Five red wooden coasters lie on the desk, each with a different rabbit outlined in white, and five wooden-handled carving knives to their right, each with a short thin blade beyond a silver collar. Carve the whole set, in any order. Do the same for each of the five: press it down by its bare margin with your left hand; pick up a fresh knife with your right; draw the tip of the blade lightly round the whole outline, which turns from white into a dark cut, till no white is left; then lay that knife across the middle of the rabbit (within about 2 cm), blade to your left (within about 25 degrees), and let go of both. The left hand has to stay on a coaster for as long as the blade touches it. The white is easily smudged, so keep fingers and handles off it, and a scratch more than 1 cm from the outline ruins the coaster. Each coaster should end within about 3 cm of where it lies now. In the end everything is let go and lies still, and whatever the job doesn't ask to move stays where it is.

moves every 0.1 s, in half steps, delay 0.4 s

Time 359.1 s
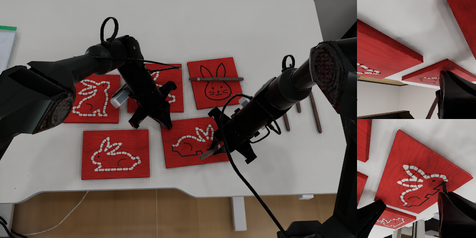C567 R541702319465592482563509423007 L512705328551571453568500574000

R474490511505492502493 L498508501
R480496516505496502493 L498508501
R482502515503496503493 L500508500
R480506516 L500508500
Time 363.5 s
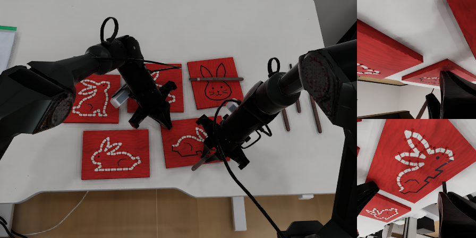C567 R534700314467592478572509431007 L512705328551571453568500574000

R488508515 L498508501
R491512516503500501493 L498508501
R491512516 L498508501
R492510513503498501493 L498508501
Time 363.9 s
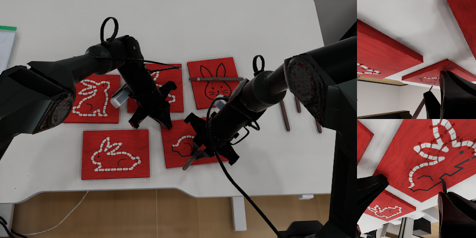C567 R529701316467592478575512435007 L512705328551571453568500574000

R494508506 L498508501
R496506499502498499493 L498508501
R497506499 L498508501
R499506496499500498493 L498508501
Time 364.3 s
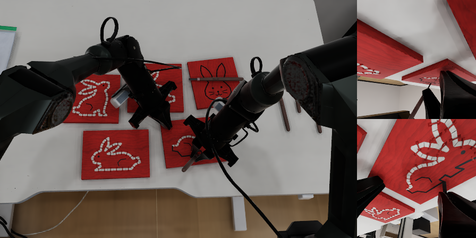C567 R529703315467592477576511435007 L512705328551571453568500574000

R500508494 L498508501
R501506491 L498508501
R502506493 L498508501
R502506493 L498508501
